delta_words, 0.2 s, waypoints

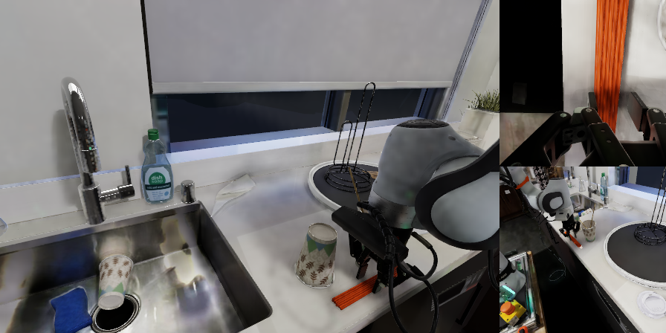R 280 434 400, 0 100 0, -48 0 88, 37. Camera 446, 2 41 91, 100 -6 0

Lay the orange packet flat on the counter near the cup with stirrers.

R up 2 tipaway 0 open 1
